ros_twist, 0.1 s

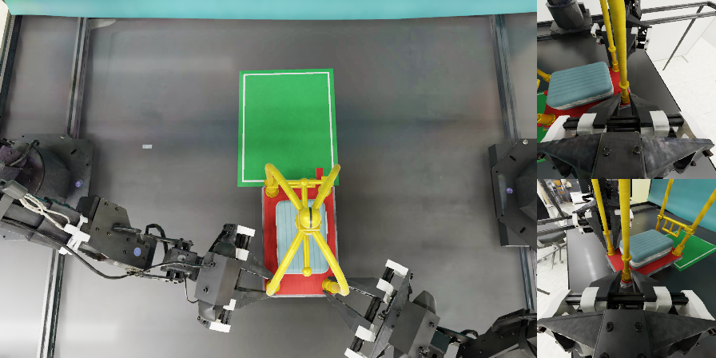R -167 -75 80, 43 84 -34, 89 -46 0, 15. L -167 23 82, -20 -85 -49, -97 23 1, 15. Camera -134 3 680, 23 5 -97, 2 -100 -4

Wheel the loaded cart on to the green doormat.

right_twist: {linear: {x: 0.053, y: -0.002, z: -0.004}, angular: {x: -0.02, y: -0.08, z: 0.02}}
right_gripper: {position: 0.000}
left_twist: {linear: {x: 0.048, y: -0.003, z: 0.000}, angular: {x: -0.01, y: -0.04, z: 0.01}}
left_gripper: {position: 0.000}
